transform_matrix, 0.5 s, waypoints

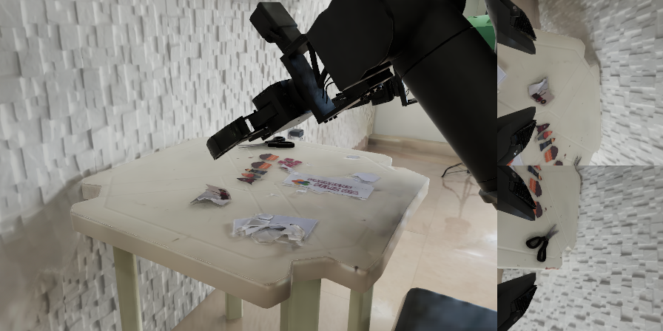R 375 -219 117, 93 18 -32, 19 -98 -1, 82. L 373 220 120, 79 -10 -61, -12 -99 2, 82. Camera 40 716 305, 48 -81 -34, -86 -51 0
right matrix: 0.313 0.186 0.931 0.375 0.054 -0.983 0.178 -0.219 0.948 -0.006 -0.318 0.117; gripper: 0.082
left matrix: 0.608 -0.118 0.785 0.373 -0.059 -0.993 -0.103 0.220 0.792 0.017 -0.611 0.120; gripper: 0.082

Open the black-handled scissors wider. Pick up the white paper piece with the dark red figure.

right matrix: 0.486 0.426 0.763 0.426 0.297 -0.902 0.314 -0.221 0.822 0.074 -0.565 0.093; gripper: 0.056
left matrix: 0.773 0.082 0.629 0.413 0.103 -0.995 0.002 0.200 0.626 0.063 -0.777 0.085
